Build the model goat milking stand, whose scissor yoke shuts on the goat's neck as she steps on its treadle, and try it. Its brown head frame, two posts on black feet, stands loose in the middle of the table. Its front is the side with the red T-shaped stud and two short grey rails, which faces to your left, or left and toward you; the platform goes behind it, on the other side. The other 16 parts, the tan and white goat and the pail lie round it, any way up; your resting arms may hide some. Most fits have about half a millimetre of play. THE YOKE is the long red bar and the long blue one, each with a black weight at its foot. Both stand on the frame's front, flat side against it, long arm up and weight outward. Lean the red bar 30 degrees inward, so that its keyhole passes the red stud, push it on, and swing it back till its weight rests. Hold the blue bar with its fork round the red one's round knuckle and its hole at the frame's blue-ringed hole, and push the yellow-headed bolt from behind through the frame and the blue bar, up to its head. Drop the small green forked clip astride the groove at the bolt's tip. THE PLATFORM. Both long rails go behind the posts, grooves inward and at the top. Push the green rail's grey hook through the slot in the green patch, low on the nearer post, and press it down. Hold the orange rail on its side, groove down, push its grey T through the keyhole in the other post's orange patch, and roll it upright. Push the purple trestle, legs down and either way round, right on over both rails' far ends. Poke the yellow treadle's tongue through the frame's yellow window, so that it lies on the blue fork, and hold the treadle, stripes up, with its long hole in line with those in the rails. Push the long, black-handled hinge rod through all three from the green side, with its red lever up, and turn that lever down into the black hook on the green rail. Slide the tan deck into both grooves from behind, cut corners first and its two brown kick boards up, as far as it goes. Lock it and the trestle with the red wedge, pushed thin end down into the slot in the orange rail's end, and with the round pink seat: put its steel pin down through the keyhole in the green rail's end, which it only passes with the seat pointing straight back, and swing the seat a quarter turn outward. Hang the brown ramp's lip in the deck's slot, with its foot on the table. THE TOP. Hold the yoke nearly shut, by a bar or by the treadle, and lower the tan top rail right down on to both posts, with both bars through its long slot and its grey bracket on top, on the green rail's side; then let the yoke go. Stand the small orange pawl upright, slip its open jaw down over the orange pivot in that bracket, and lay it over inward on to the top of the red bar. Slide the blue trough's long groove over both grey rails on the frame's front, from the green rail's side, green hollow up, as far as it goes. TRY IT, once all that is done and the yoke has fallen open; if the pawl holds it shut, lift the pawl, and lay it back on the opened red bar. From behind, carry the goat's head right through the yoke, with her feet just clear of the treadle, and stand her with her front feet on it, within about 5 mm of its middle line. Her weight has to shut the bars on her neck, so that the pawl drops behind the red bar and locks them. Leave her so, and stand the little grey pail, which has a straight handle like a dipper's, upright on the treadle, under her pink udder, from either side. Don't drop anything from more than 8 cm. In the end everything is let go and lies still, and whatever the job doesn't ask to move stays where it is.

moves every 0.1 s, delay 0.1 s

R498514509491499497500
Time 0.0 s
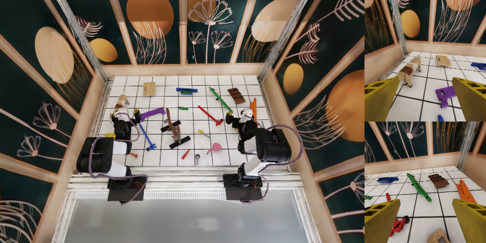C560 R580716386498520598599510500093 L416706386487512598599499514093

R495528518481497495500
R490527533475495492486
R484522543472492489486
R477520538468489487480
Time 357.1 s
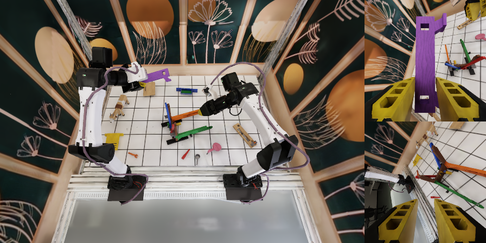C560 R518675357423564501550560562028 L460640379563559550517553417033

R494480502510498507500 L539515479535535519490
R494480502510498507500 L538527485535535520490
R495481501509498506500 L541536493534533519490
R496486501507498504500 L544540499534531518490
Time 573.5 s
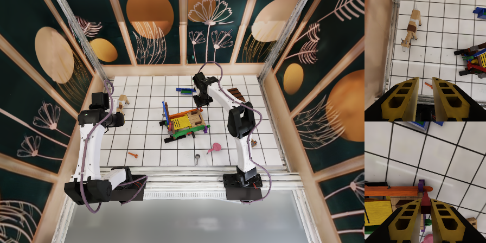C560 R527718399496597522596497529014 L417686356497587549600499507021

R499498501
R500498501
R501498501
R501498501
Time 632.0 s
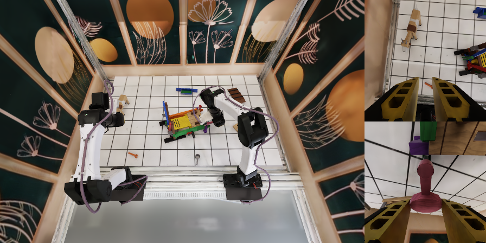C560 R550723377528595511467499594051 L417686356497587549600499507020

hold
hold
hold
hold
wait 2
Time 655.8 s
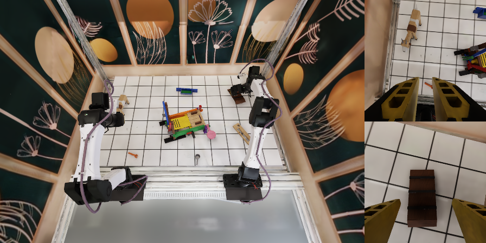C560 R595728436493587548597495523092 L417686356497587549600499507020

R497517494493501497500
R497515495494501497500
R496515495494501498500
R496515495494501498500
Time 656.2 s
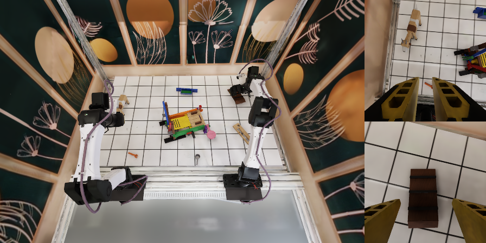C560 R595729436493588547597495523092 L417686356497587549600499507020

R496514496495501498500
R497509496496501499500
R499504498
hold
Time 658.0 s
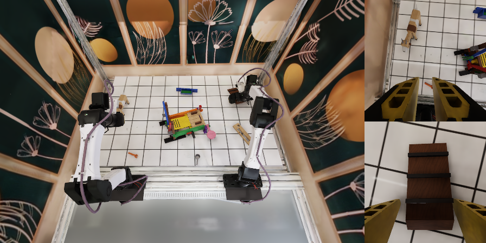C560 R594740427491590542597500522092 L417686356497587549600499507020

R500476506509498502500
R500476506509498502500
R501477506508499501500
R502481506507499500500
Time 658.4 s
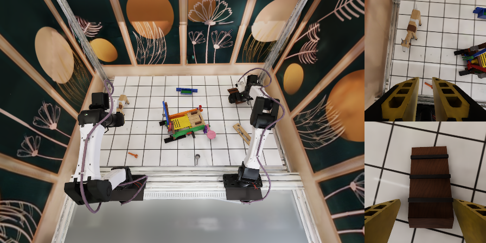C560 R593738427489589545597501523092 L417686356497587549600499507020

R501490504504499500500
hold
R500505498
R500506498
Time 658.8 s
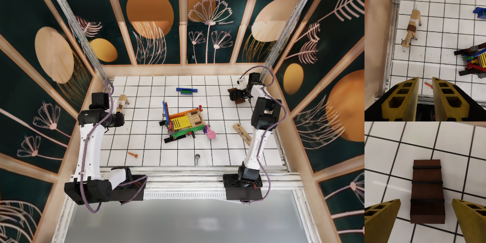C560 R594733429488586550597499523092 L417686356497587549600499507020

R500505498
R500504498
R500504498
R500504498
R500504499
R500503499
R500503499
R501504497494501498500
R502505494489502496500
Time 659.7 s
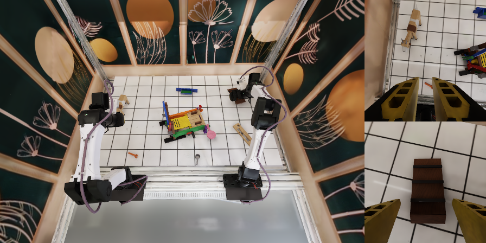C560 R594733429488586550597499524092 L417686356497587549600499507020

R501502501489502494500
R499503507489502493500
R497511509491502494500
R492515509493500496500
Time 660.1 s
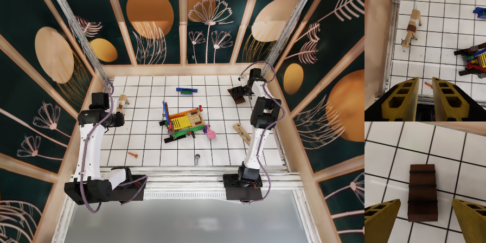C560 R596729433492587548597496522092 L417686356497587549600499507020

R491518502493500497500
R493516499494500498500
R495513497494501498500
R496511498495501498500
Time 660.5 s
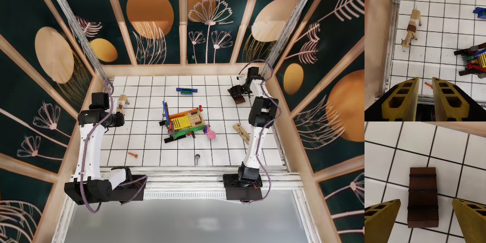C560 R595730435493588546597496523092 L417686356497587549600499507020

R496511498495501498500
R496512498495501498500
R496511497495501498500
R497508497497501499500
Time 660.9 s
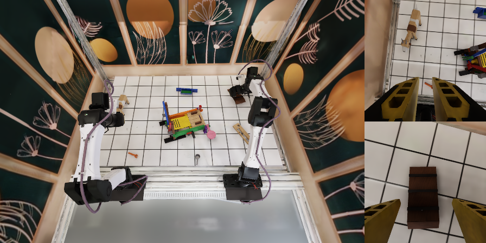C560 R595731435494589545597495523092 L417686356497587549600499507020

R499503498
hold
hold
hold
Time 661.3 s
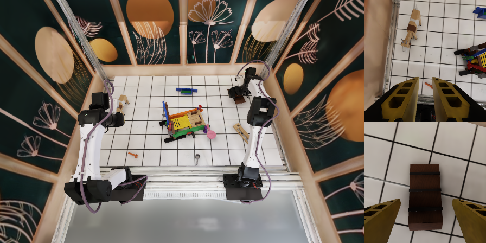C560 R594733434495590542597494523092 L417686356497587549600499507020

hold
R499504504
R498508507
R497513509501499499500
R495516512
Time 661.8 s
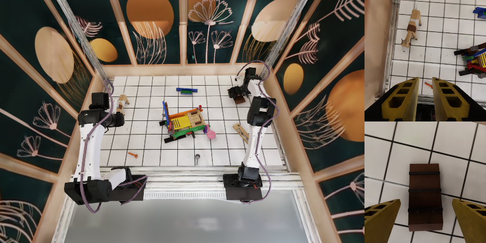C560 R594734434495591542597495522092 L417686356497587549600499507020

R495512512
R496507514503499499500
R498502515504499499500
R499501516505499499500
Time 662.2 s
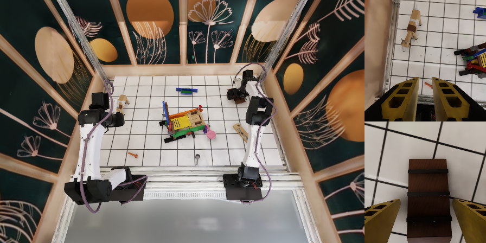C560 R592740435495592539597495523092 L417686356497587549600499507020

R499502513504499500500
R499504511504499500500
R499502511504499500500
R499499511504499500500
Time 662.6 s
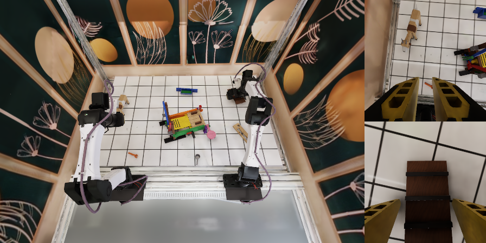C560 R592741435495592539597495523092 L417686356497587549600499507020

R499499511504499500500
R499498511504499500500
R499498510504499500500
R499498510504499500500
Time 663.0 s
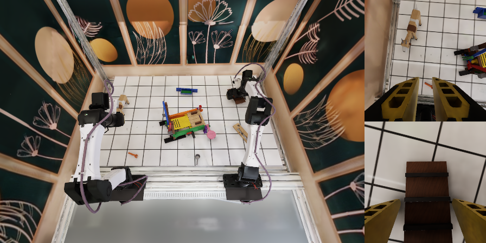C560 R592741436495592539597495523092 L417686356497587549600499507020

R498498508504499500500
R498498506
R498499504
R498500502
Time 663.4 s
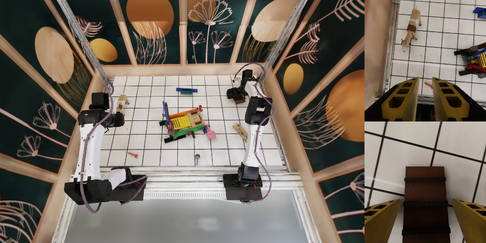C560 R593741438496591542597494523092 L417686356497587549600499507020

hold
hold
hold
R499501499
R499501499
R499501498
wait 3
R499501499499500500460
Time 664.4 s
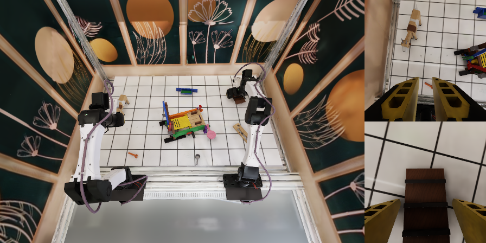C560 R592740439496590543597494523092 L417686356497587549600499507020

R499501498499500500460
R500501499499500500460
R500501499499500500460
R500501498499500500460
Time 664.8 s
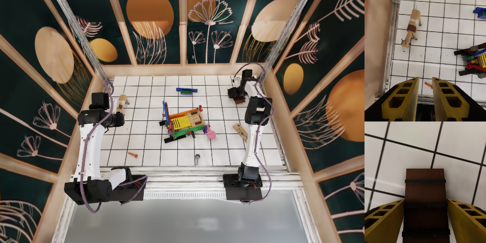C560 R592740439496590543597494523070 L417686356497587549600499507020

R500501499499500500460
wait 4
R500496495497500500490
R499492491496500500490
R500481495498500500490
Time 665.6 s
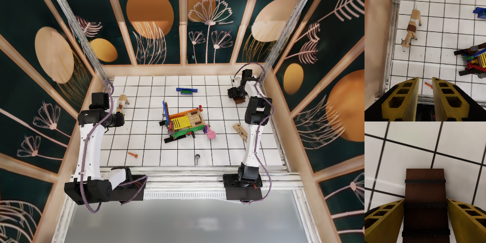C560 R592740439496591542597494523070 L417686356497587549600499507020

R500470501501500500490
R500471503
R500478502
R500489498
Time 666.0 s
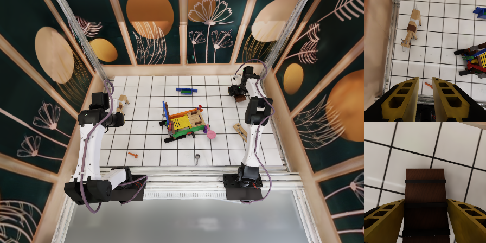C560 R592735439495591542597494523070 L417686356497587549600499507020

R500492497
R500491499
R500490499
R500490500
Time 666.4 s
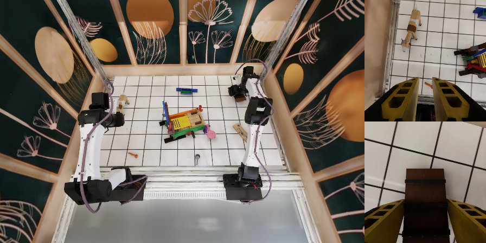C560 R592735438495591541597494523070 L417686356497587549600499507020

R500490501
R500490501
R500491501
R501491501
R500491501
R500491501
R499480494497506502490 L510494503499496494500
R498471486493511504490 L520487506497492488500
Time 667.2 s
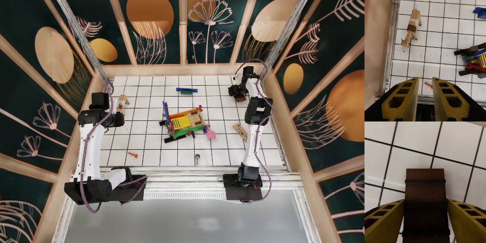C560 R592735438495591541597495523070 L417686356497587549600499507020

R480469477489523508490 L541481518496490481500
R462477468485533510490 L558478526495491476500
R448489456481541510490 L570485526492491474500
R445493451480546509490 L573491522489490474500
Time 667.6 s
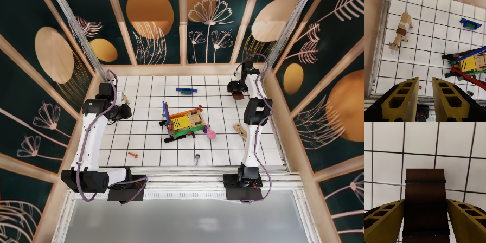C560 R584725433494594535600504505070 L430680363508588547598484512020

R453494446480551506490 L576496514486489476500
R463495442479554503490 L577499509485489478500
R472495440480556499490 L578502502483489480500
R474494437481557496490 L577504498482489481500
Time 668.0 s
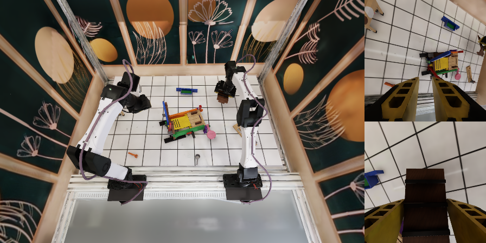C560 R562719419495598521593513464070 L455679370525589539592466519020

R477493433482557493490 L576507492481489483500
R480490433485557490490 L576509487480489485500
R481491441490557489490 L576511483480489487500
R482493449495557489490 L576513481480490489500
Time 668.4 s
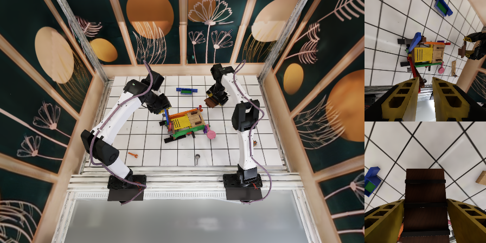C560 R547714401501600508565505424070 L480682367536590526585457531020

R490520467498542491490 L575517480483492490500
R499546482499526492490 L575521482485493490500
R510553489498514492490 L568534491490496491500
R515547496498508492490 L563544502494498491500
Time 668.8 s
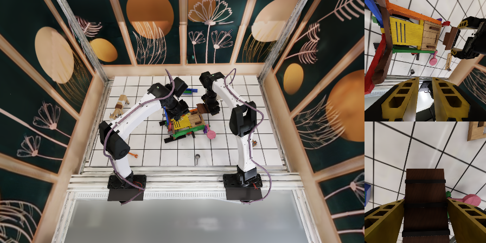C560 R538718388507600500536498407070 L504689359541590513581457541020

R514527500500505493490 L545555511497498494500
R514515500500503493490 L531564513497499498500
R513509501500503493490 L516557507496500501500
R514508500499503493490 L508546502495500503500
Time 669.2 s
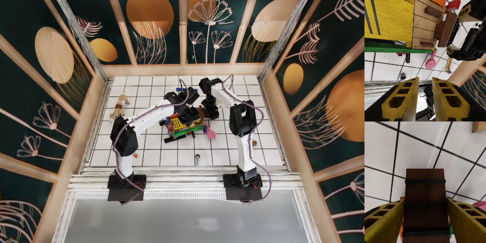C560 R539726387508600498534496406070 L515703360544589510579457544020

R514508500499503493490 L504527499496500502500
R514508500499503493490 L504516498
R514508500499503493490 L503512497
R514508500499503493490 L502512496
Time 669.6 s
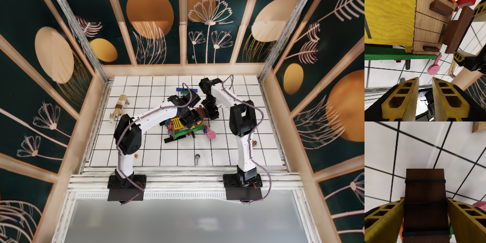C560 R539726387508600499533496406070 L516712361542590508579459544020

R512508499499502494490 L502512496497500501500
R509508498498501495490 L501513496497500501500
R507507498498501496490 L501512496497501501500
R505506498 L501509496
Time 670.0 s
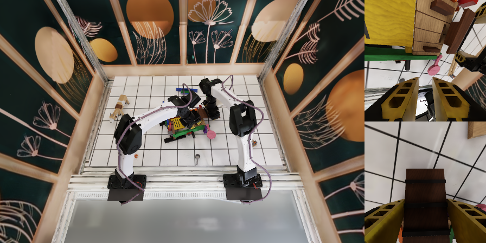C560 R541726387512599500532496405070 L516713361542590508579459545020

R503506498 L501503498
R502506498
R501505498
R501505498
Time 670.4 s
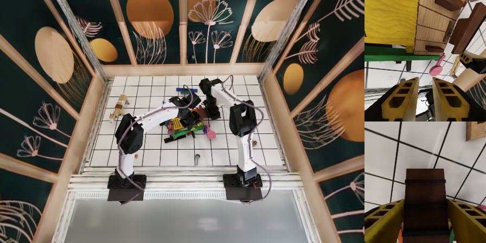C560 R542726387514599500531495405070 L517715360542591506580460545020

R501504498
R501502498
hold
hold
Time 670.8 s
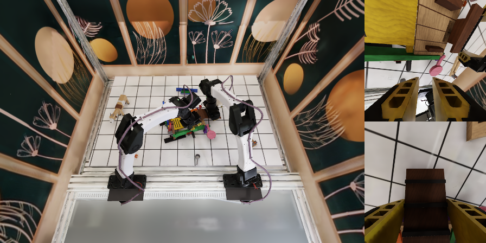C560 R542727387514599498531494405070 L517715360542591506580460545020

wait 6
R499505500500500501490
R499509501
R499510501
R498509503501501502490
R496507506502500503490
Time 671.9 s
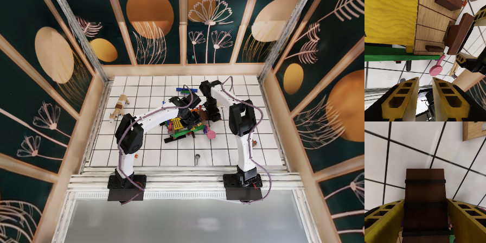C560 R543729385516599495531491405070 L517715360542591506580460545020

R495505507503500503490
R494504508503500503490
R494503508503500503490
R493502509504500503490
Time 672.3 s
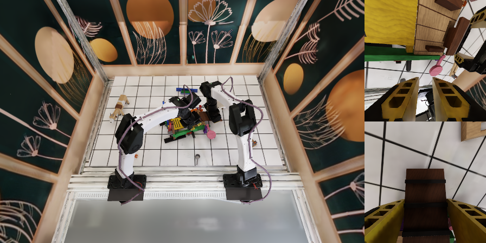C560 R544730384516598494530489405070 L517715360542591506580460545020

R493502509504500503490
R494501508503500503490
R495501505502500503490
R496501503
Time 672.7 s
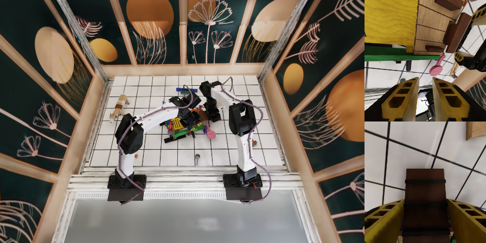C560 R543731385515599496530492405070 L517715360542591506580460545020

R497500502
hold
hold
hold
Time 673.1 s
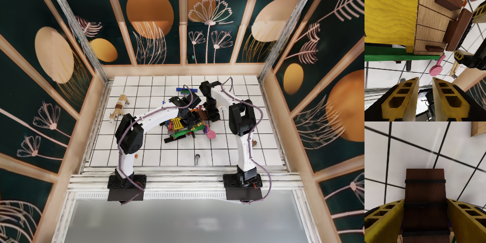C560 R542731386513599497530493405070 L517715360542591506580460545020

hold
R502499501501500498490
R503499502501500497490
R504499502502500497490
R504499502502500496490
R504499502502500496490
R504499501501500497490
R504499501501500497490
R503499501501500497490
R503499501501500497490
R502499501
hold
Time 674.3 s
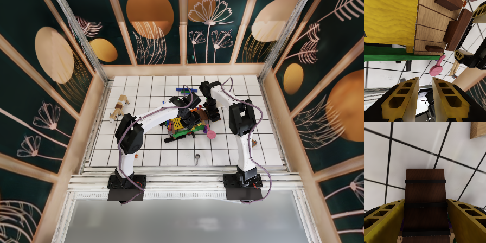C560 R543731387514599498530493405070 L517715360542591506580460545020

hold
hold
R500499501502500499490
hold
R501499500
R501499500
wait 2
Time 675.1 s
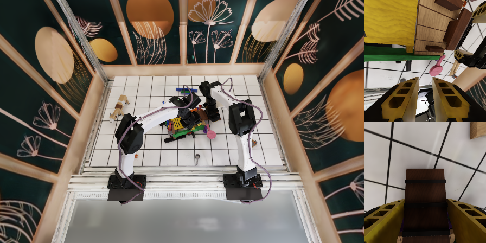C560 R543731387515599498530494405070 L517715360542591506580460545020

R501498500
R501497500
R501497500
R501497500
R501498500
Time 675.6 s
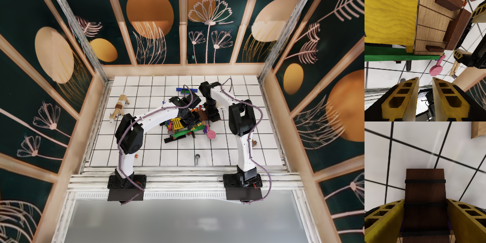C560 R542732387515599499530494405070 L517715360542591506580460545020

R501498500
R500498500
R500497499
R500497499
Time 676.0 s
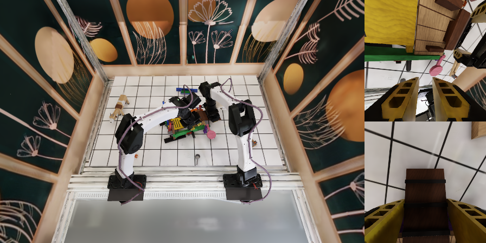C560 R543732387516599499530494405070 L517715360542591506580460545020

R500497499
R499501499499500501490
R499504499498499502490
R499504499
R499504499
R499504499
R499504499
R499504500
R499504499
R499503500
R499503500
R499503499
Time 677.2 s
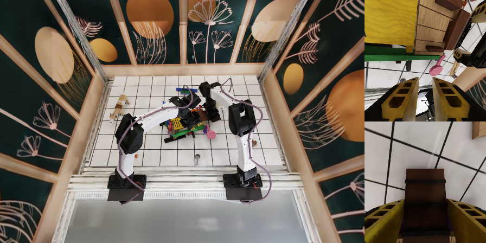C560 R543732387516599499531494405070 L517715360542591506580460545020

R499503499
R499503499
R499503499
R499503499
